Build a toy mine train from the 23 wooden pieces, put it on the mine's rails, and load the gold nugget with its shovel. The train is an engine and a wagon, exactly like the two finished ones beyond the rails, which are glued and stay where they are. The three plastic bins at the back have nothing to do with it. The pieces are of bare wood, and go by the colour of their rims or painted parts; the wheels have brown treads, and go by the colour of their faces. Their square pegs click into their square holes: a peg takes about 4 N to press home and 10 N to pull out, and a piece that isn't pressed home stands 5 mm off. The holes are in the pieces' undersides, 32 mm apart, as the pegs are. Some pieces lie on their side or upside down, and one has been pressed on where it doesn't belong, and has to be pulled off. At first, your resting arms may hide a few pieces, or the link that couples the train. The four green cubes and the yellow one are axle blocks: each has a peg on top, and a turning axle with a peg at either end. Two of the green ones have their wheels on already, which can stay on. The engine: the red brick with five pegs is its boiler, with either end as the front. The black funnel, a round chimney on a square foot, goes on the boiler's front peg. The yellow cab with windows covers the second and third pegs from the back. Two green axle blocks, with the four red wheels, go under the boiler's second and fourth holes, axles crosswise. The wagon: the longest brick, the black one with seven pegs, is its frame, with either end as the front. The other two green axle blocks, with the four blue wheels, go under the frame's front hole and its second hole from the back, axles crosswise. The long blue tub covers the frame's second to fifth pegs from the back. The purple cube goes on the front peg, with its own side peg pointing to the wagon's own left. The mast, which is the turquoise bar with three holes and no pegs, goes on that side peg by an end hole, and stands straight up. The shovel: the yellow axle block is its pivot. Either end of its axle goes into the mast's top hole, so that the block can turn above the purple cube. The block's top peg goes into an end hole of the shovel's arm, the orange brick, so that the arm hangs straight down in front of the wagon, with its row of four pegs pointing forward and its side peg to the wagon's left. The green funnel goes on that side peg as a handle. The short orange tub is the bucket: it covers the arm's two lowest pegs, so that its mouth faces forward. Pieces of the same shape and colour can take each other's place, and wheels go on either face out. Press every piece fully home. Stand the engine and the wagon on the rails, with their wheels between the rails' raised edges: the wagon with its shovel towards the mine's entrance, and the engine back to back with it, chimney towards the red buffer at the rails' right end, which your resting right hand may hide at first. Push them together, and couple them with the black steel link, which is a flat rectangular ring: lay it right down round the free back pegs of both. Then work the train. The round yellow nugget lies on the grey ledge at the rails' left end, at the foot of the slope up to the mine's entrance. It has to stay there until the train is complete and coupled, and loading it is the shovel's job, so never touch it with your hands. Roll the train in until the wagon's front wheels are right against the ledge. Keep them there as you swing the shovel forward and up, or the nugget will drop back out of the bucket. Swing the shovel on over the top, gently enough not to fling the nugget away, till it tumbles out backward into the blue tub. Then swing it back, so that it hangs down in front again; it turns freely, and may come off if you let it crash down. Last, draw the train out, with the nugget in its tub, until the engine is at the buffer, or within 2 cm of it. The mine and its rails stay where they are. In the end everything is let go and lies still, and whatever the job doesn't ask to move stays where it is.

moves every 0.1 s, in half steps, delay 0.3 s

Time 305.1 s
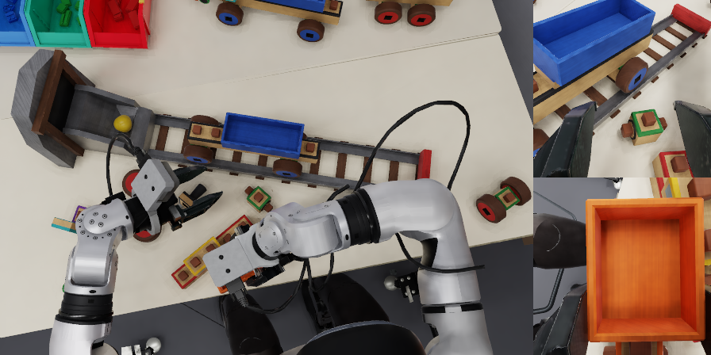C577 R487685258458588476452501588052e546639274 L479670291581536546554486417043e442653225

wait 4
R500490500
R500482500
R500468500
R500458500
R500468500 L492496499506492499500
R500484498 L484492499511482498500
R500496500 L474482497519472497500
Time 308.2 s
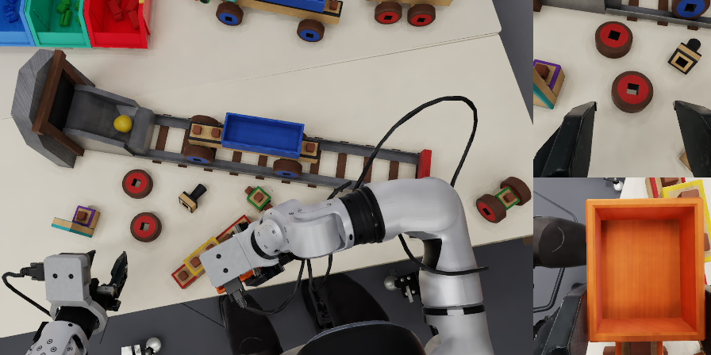C577 R487679258458588477452500588052e545635274 L440672264508564577600493495043e446642188

L441552447475474506500
L446552450475476502500
L454552453476476500500
L458546460478476498500
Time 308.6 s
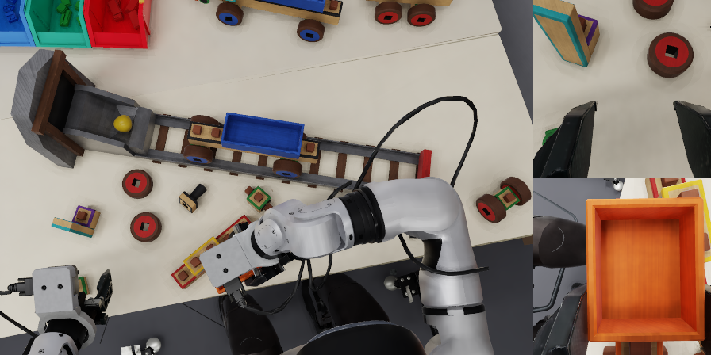C577 R487679258458588477452500588052e545635274 L432677257498573569600498505043e447642186

L464542463480478496500
L471536468483482495500
L478528474487486496500
L484524477488488498500
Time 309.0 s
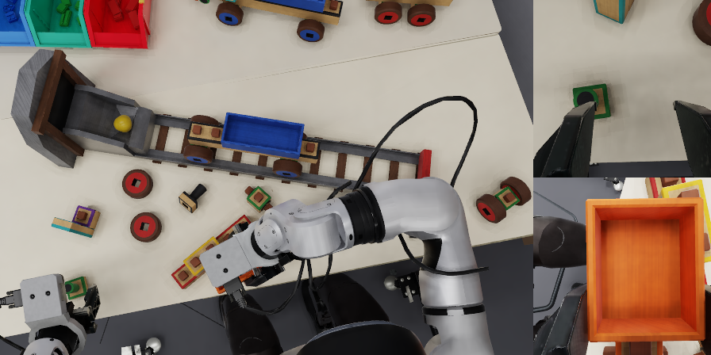C577 R487679258458588477452500588052e545635274 L425685251490580559599500517043e447642186

L486522479490488498500
L486520479490490498500
L486520479491490496500
L486520479491490496500
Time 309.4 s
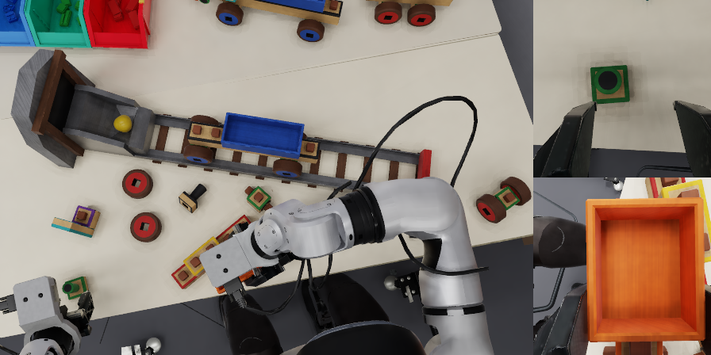C577 R487679258458588477452500588052e545635274 L422688249487583554597500524043e446642188

L485520481491490496500
L491516484492492499500
L493512484494494499500
L496510487494496499500
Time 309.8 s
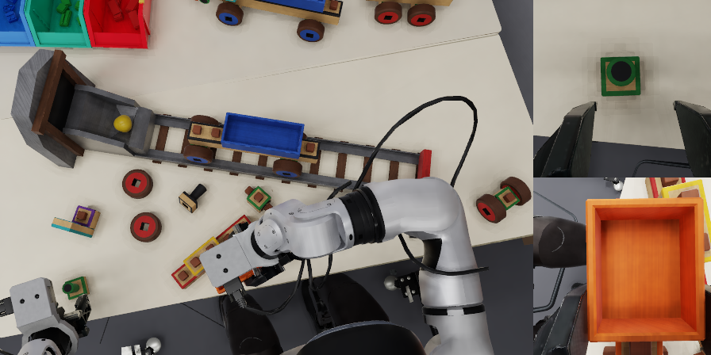C577 R487679258458588477452500588052e545635274 L420690247486585550596499528043e446642188

L496508487
L496508487
L496508489
L497506491
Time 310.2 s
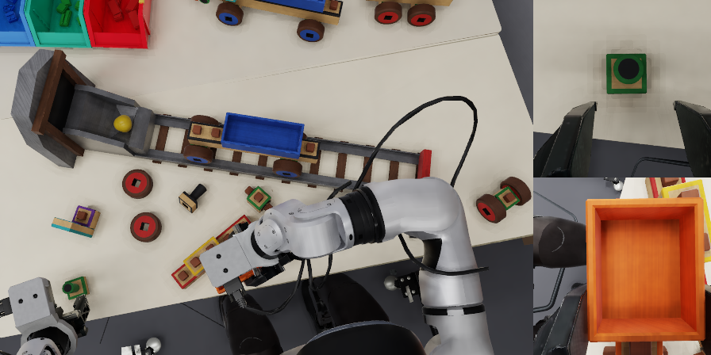C577 R487679258458588477452500588052e545635274 L419691247485586549596500529043e446642189

L497504493
L499502496
L499502496
hold
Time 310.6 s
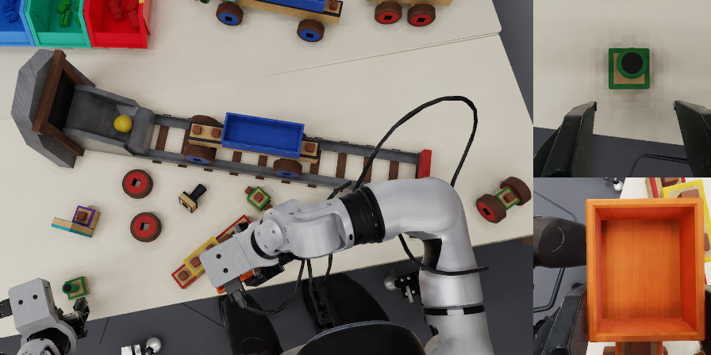C577 R487679258458588477452500588052e545635274 L419692246485587548595500530043e446641189

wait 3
L499506504
L499510506
L497514508
L496514509502502500500
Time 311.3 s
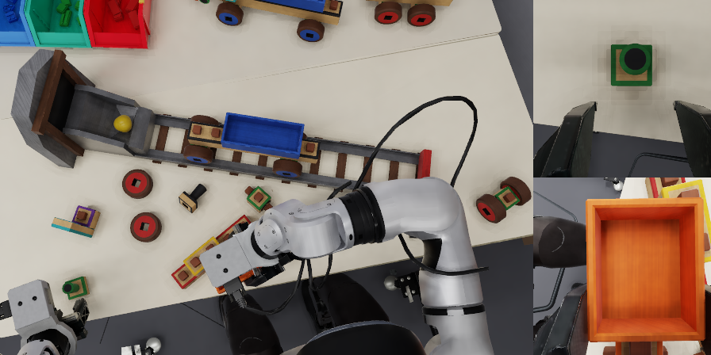C577 R487679258458588477452500588052e545635274 L419692245485587547595499531043e446642189

L496514509
L496514509
L496514509
L496514509
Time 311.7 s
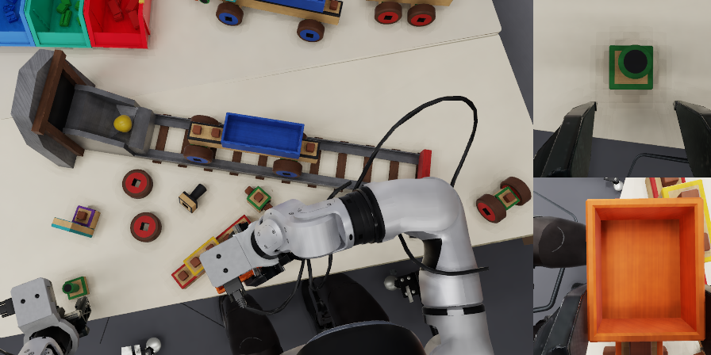C577 R487679258458588477452500588052e545635274 L419694246486587547595499531043e445642190

L496514509
L497512508
L497512508
L496514509
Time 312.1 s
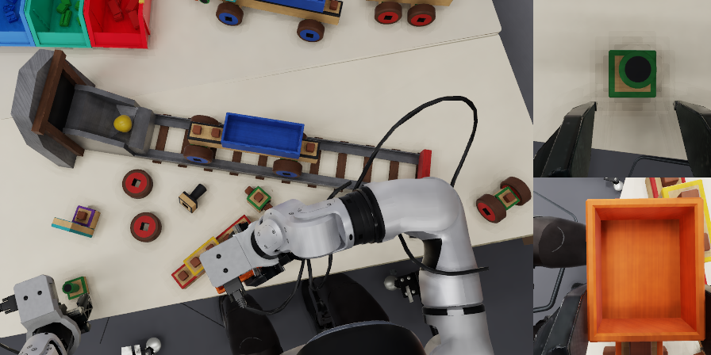C577 R487679258458588477452500588052e545635274 L419697248486587547595498530043e445643191

L496514511
L494514509
L495512507
L496512509
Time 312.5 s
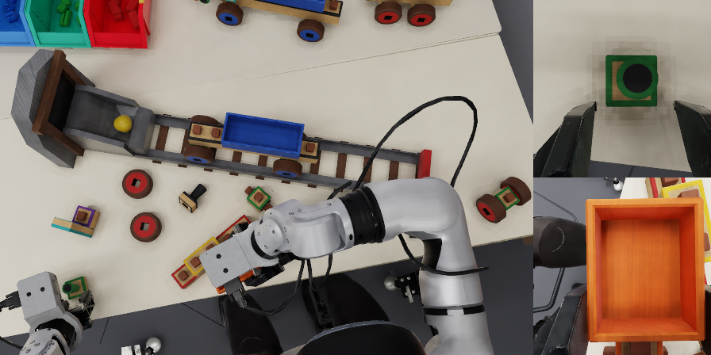C577 R487679258458588477452500588052e545635274 L418699249487587548595498530043e444644192

L496514509
L496514509
L496514509
L496512509
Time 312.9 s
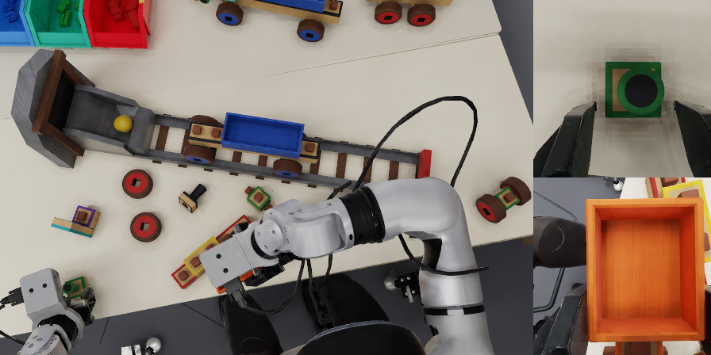C577 R487679258458588477452500588052e545635274 L418702250487587548595498530043e444645194

L497508506
L497502504
L497498504
hold
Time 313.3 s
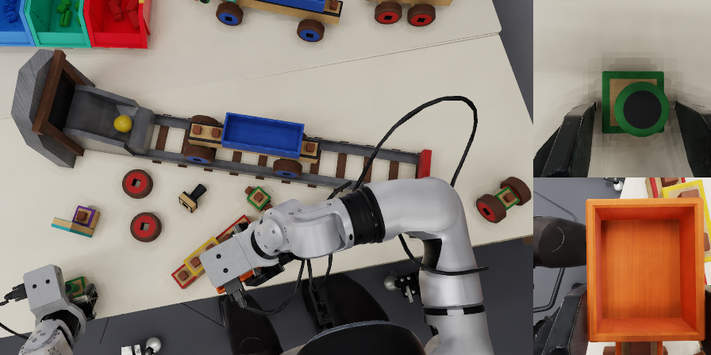C577 R487679258458588477452500588052e545635274 L418704251487587548595498531044e443646195

hold
L498498502500502500460
L498498502500502500460
L500498502500502500470
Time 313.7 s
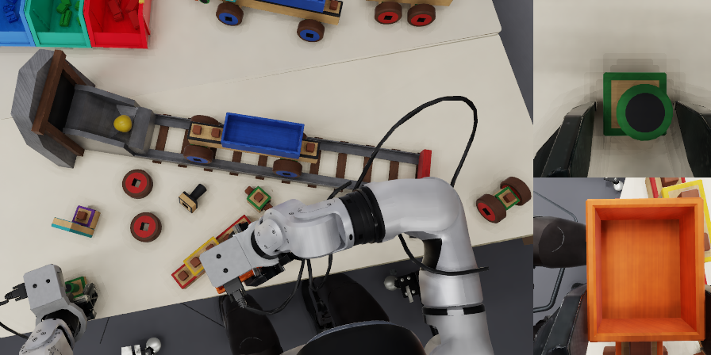C577 R487679258458588477452500588052e545635274 L417704252487587548595498530044e443646196

L500500502500502500470
L500500502500502500470
L500490502
L500482500
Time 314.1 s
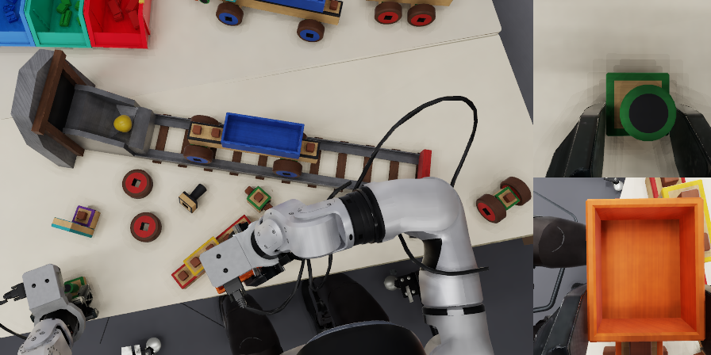C577 R487679258458588477452500588052e545635274 L417704251486587547595499530031e443646196

L502468502
L501458504
R516486503497506504490 L525452517510506500490
R531472506497512506490 L548454529518512501490
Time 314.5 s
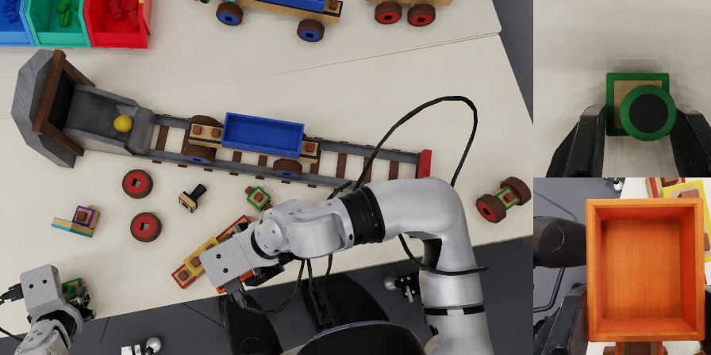C577 R487679258458588477452500588052e546635274 L416703251485588546595500530031e443645196

R545462508494516509490 L566452538526520503490
R548462503490514508490 L570452539526522503490
R544464504491514506490 L565456534524520502490
R542464506493514507490 L567458533524520502490
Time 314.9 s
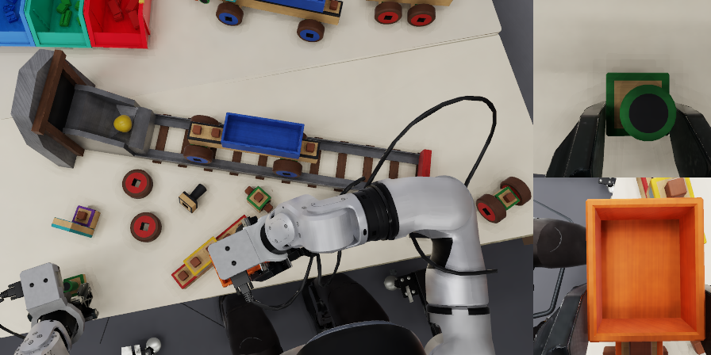C577 R490676260454586479457500590052e550634274 L421696253487585552597499526031e444644193

R543464510490516508490 L572460531526522503490
R541468511492516509490 L568462531524520502490
R538470513490516508490 L568462531524520502490
R538468513490516508490 L569460533526522503490
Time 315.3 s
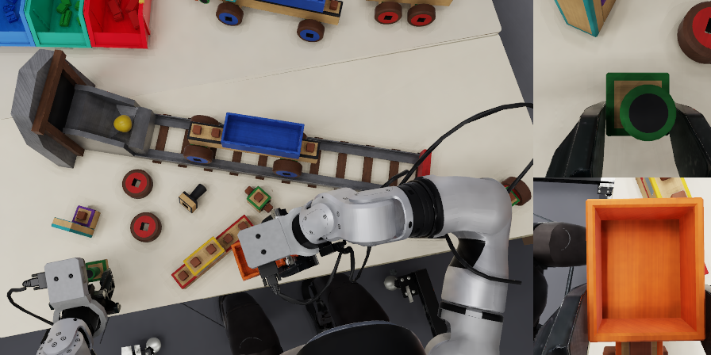C577 R498669262448583480467502594052e560632273 L432689259493576564599498514031e446647189

R536472517491516506490 L566466528524520502490
R535474519490516508490 L568466529524520502490
R535476523490516508490 L572470527524522502490
R532478524492516509490 L567474524522520502490
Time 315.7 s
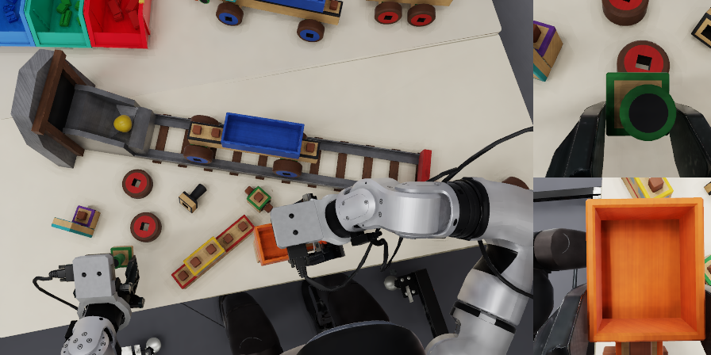C577 R505664266442580483478504597052e570631270 L443683265500566575600498501031e447650188

R528476527492516509490 L567474524522520502490
R530476534492520511490 L571474525522520502490
R526480533492518509490 L567478522520520502490
R526482537492518509490 L569480523520520502490
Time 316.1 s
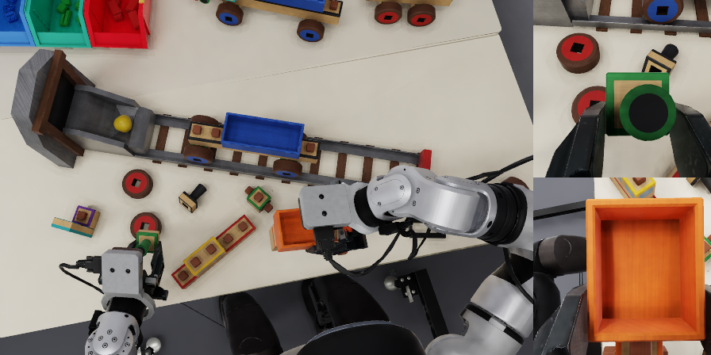C577 R512659270437576485487508599052e577630266 L454677270508555583599501489031e447652189

R525482539490520508490 L573478525522522502490e489504526
R525486541492520509490 L567480522520520502490e487500526
R523488541492520509490 L569482523520520502490
R522488545492520509490 L572480527522520500490
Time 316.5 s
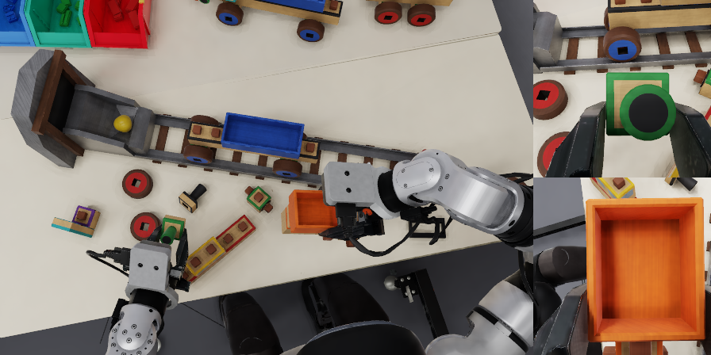C577 R516655275432572489498512599052e582630262 L465672275517544588597506478031e446655192

R521488542492518509490 L569484523520520500490
R520492546492520509490 L571490521518520501490
R522496549490520508490 L575488524520522502490
R520498546491520506490 L571488523518522501490e498520558
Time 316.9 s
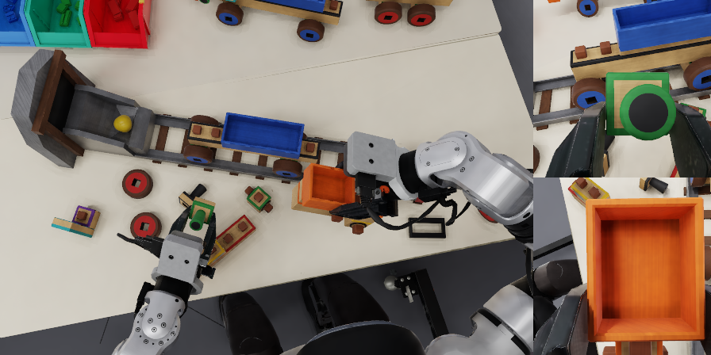C577 R520652282427568495508517598052e584629260 L476667280527531591594512468031e444656199

R518498548491520506490 L571494521516520501490e503524560
R515500550491520506490 L571494525518520503490
R514500547491520506490 L571490525518520501490
R511500551492520509490 L570496527515520505490
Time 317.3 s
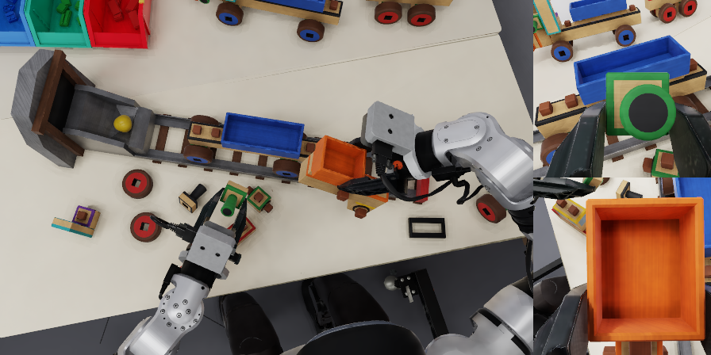C577 R523650290423564500518521596052e584630260 L488663285538519591589519459031e444661210

R509502550492520509490 L574494530517522505490
R507502550493518507490 L572492529517522505490
R507504550491518506490 L570492529519520506490
R504504547493516507490 L566488528519518506490
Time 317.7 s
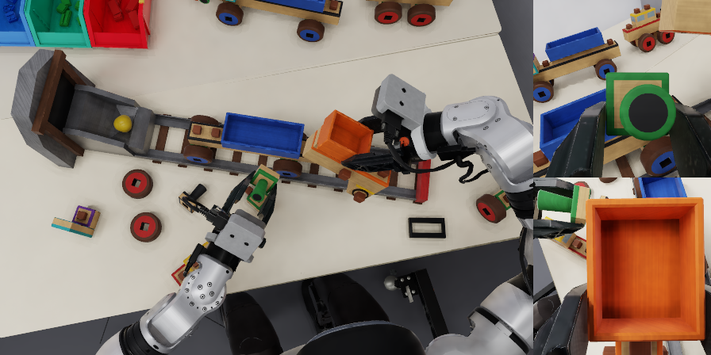C577 R525650298420560506528527592052e582630262 L500660291548508588584525452031e447666221

R504504543493516505490 L562486526518518503490
R504504535495512503490 L551490519513516504490
R504502523498508502490 L537492511510512502490
R503504517498506502490 L531490508510510502490
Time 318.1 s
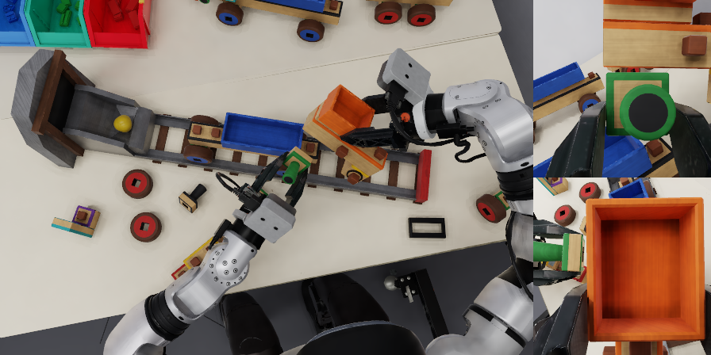C577 R525650307419557512536533587052e579631265 L511658297556500583578533447031e452670231

R499504514498506502490 L531488506510510500490
R498504514 L531484506510510500490
R498502514498504500490 L528486505508508499490
R500502512500504500490 L526486503508508499490
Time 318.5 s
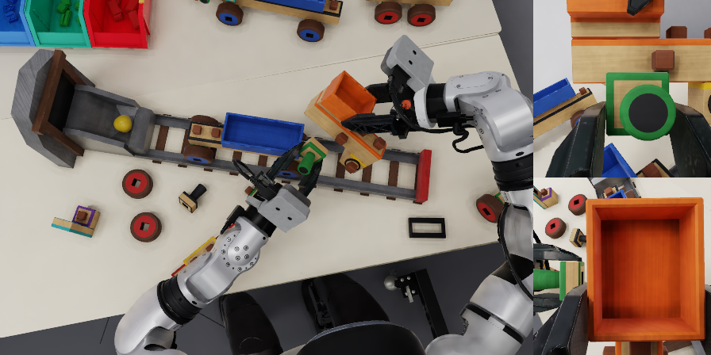C577 R526650311418556516540535585052e577631266 L516658300561497579575537445031e455670235

R500502510498504502490 L526486503508508499490
R500502510 L526484503508508499490
R499504508 L524484500508508499490
R499504504 L519486497506506499490
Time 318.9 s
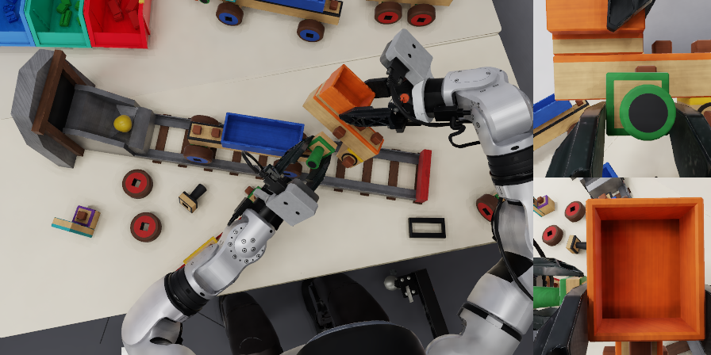C577 R526651313418555517542536583052e575632267 L519657302563495578573539444031e457671238

L515488495504506499490
L513486494504506499490
L513486494504504499490
L514486492504504499490
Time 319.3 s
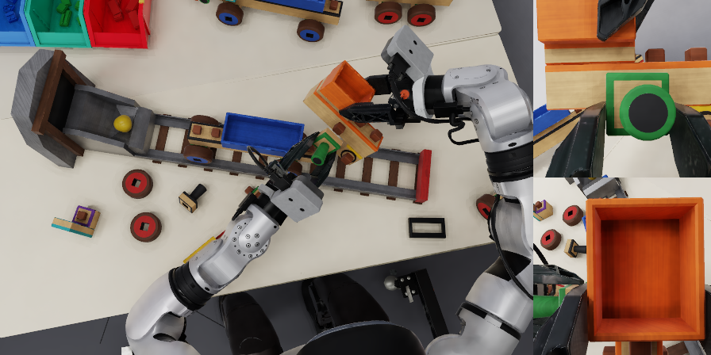C577 R526651315418554518543537582052e574632268 L521657303564494577572540443031e458671239

L514486492504504499490
L509490494
L505494497
L504496499
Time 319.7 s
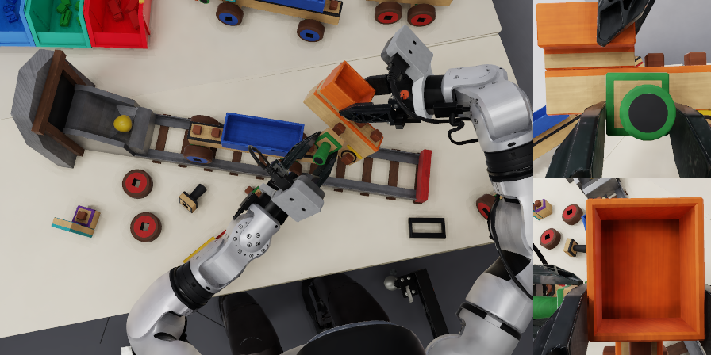C577 R526651315418555518543537582052e574632268 L522656303564493576572540443031e459671240

L502498498
hold
hold
hold
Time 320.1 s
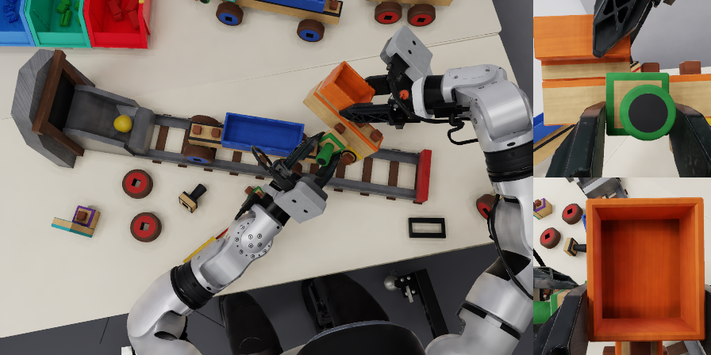C577 R526651315418555518543537582052e574632268 L522655302565492575571541443031e459671240

L501504504499498496490
L504508511496496491490
L502508511495496493490
L502508513
L502508513
L504508513
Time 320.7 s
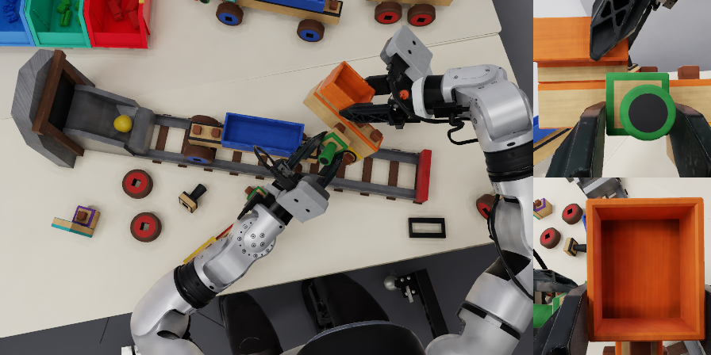C577 R526651315418555518543537582052e574632268 L523655303565491576572539443031e460671240

L503504509
L503502507
L503500505
L505500505
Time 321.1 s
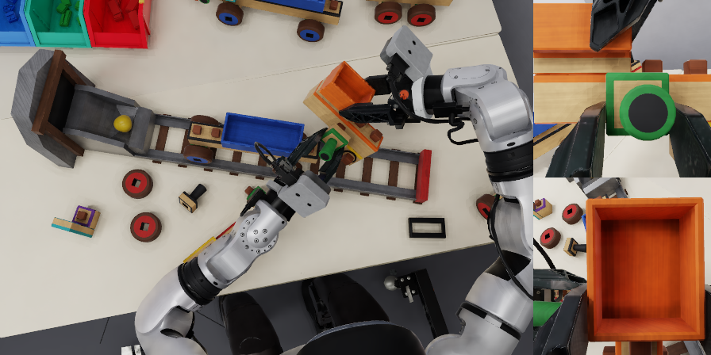C577 R526651315418555518543537582052e574632268 L524657304564491577573537443031e461672241

L503500505
hold
hold
hold
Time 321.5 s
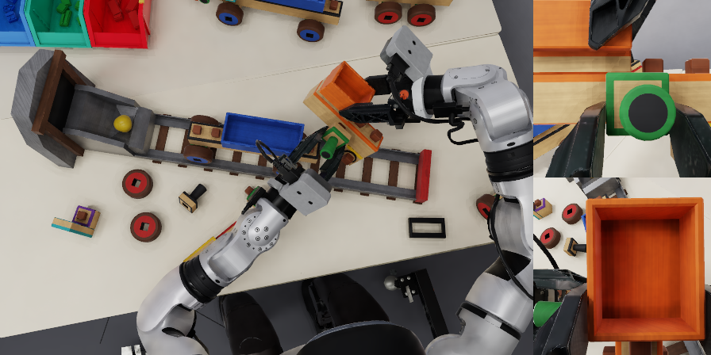C577 R526651315418555518543537582052e574632268 L524657305564491577573537443031e462672241

hold
R494496497 L501506504
R491494494499498504490 L503510509498498502490
R486490487497494506490 L502516511
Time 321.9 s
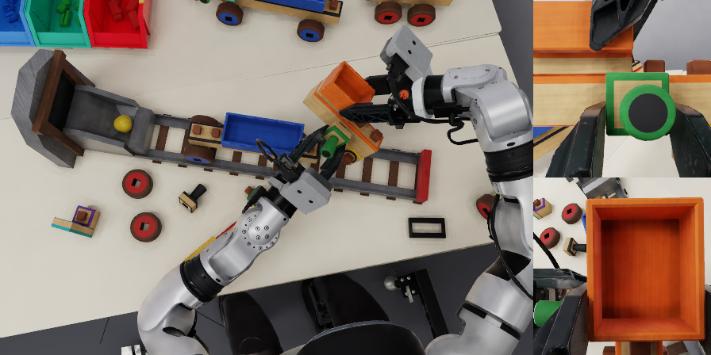C577 R526651315418555518543537582052e574632268 L524657305564491577573537443031e462672242

R481486482496490509490 L500518512495498503490
R477484480496488511490 L500522510493498505490
R474480475496484513490 L500526512493496507490
R476480477496486511490 L499524508493496505490
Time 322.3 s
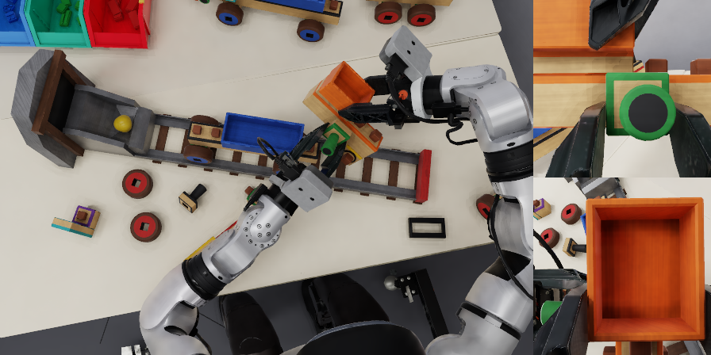C577 R526651315419555518543537582052e574632268 L525658307563491577574537444031e463672242

R478482478496486511490 L499524508493498505490
R478482478494486511490 L497522506493498505490
R478482478496486511490 L497522506493498505490
R483486481496490509490 L499516504493498503490
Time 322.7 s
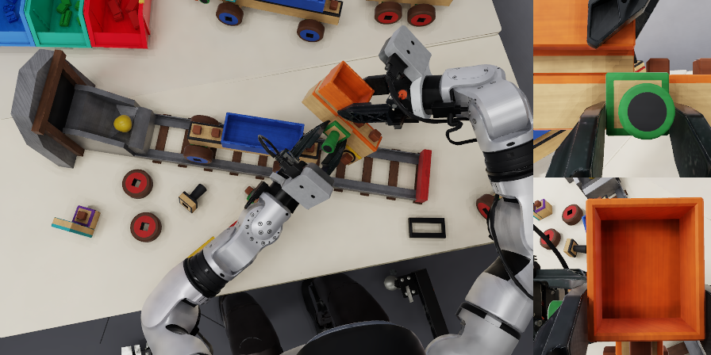C577 R525651315418555518543537582052e574632268 L525658308563490577574538444031e463672243

R486488485497492506490 L500512502495500503490
R490490488497494506490 L500510500496500501490
R493494493497496504490 L500506500
R497496495500498502490 L500504500498500502490
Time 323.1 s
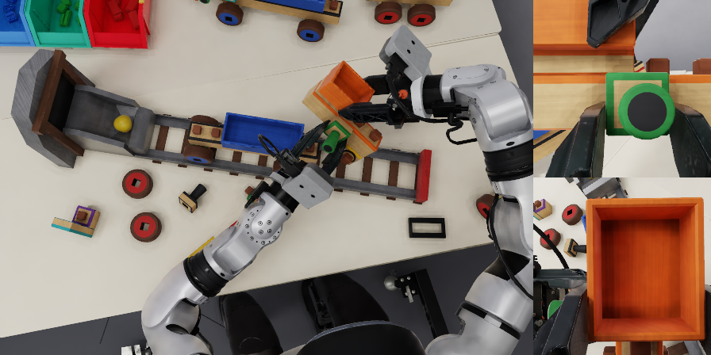C577 R526651315418555518543537582052e574632268 L525658308563490577574537444031e463672243

R500498500500500502490 L500502498500500500490
R500498500
hold
hold
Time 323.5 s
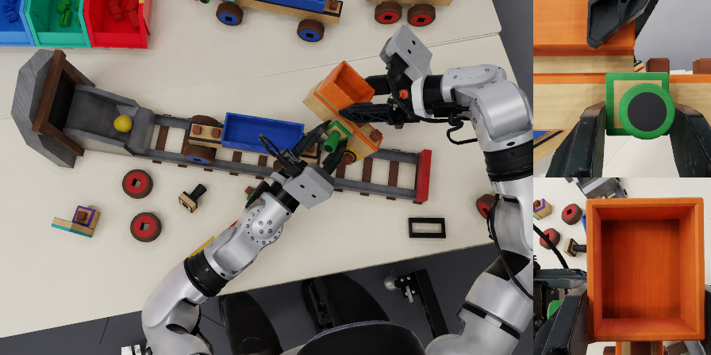C577 R526651315418555518543538582052e574631268 L525658308563491577574538444031e463672243

hold
hold
L502502500498500500514
L500502500498500500514
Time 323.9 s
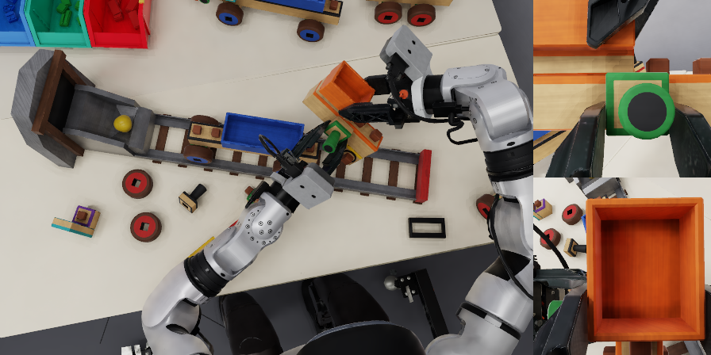C577 R526651315418555518543537582052e574631268 L525658308563490577574538444031e463672243

L500502500498500500512
hold
hold
hold
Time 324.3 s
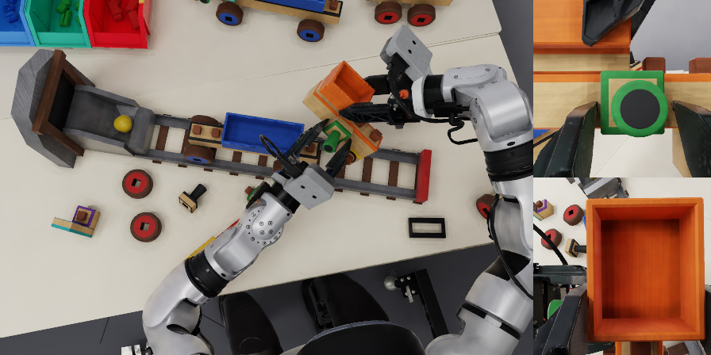C577 R526651315418554518542538582052e574632268 L525658307564491576573537443042e464672243

hold
L488502490
L478504476
L463502455
L460496440
L447490446500500498500
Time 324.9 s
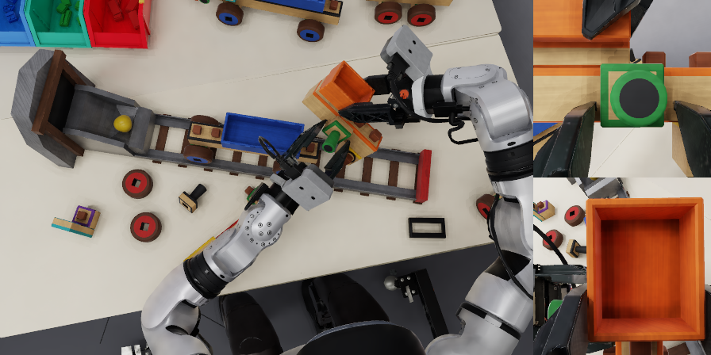C577 R526651315417554517542538582052e574632268 L524659307563492577574538444043e462672241

L441484455497498495500
L434480462493496495500
L431484463491494494500
L431484465491494494500
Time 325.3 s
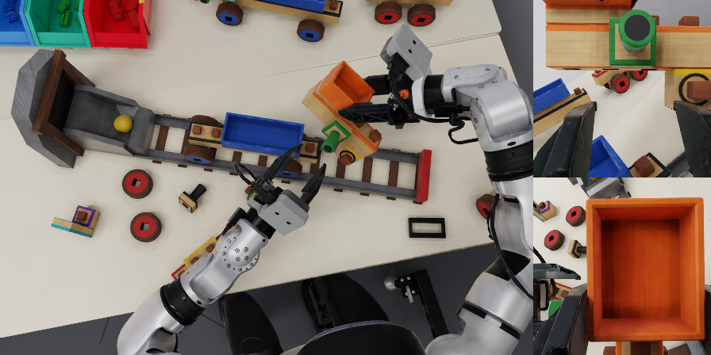C577 R525651315417553517542538582052e574632268 L515662298561495579574537444043e454672231

L431484467491494494500
L429484467491494494500
L428484469491494494500
L428482471493492493500
